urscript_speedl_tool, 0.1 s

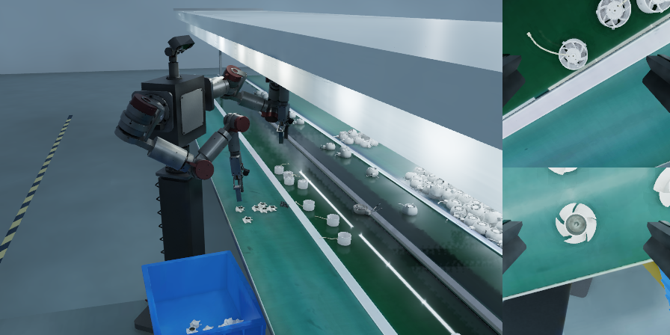R -47 800 1809, 11 99 0, -6 1 -100, 82. L 172 689 2288, 1 100 -1, -34 0 -94, 83. Camera 871, 0 34 94, 100 0 0

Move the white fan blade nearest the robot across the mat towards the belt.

speedl(in_tool([0.006, 0.002, 0.010, 0.00, 0.00, 0.00]), a=5) # right
rq_move(3) # right
speedl(in_tool([0.000, 0.000, 0.000, 0.00, 0.00, 0.00]), a=5) # left
rq_move(0) # left
